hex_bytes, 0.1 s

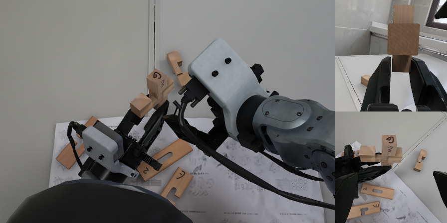R 33 551 224, -56 66 50, 69 5 72, 81. L -15 622 242, 57 -23 79, 77 -18 -61, 19. Camera 737, 0 94 35, 100 0 0

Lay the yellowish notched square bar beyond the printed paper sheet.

82880E8298077FE7E80007FD80B80E800800800FFF
